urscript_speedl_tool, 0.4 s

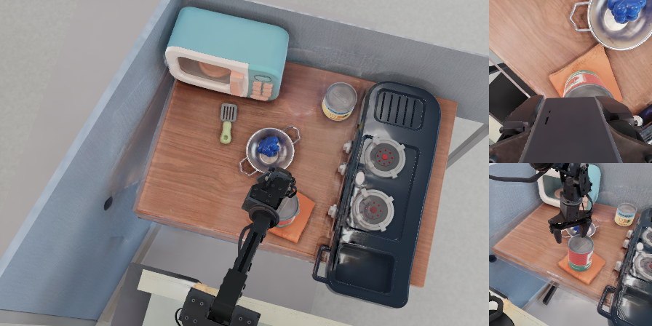R 46 1167 245, -5 100 5, 84 2 54, 55. Camera 1281, 0 96 26, 100 0 0

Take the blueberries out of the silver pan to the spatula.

speedl(in_tool([0.104, 0.071, 0.024, -0.13, 0.65, -0.09]), a=5)
rq_move(1)
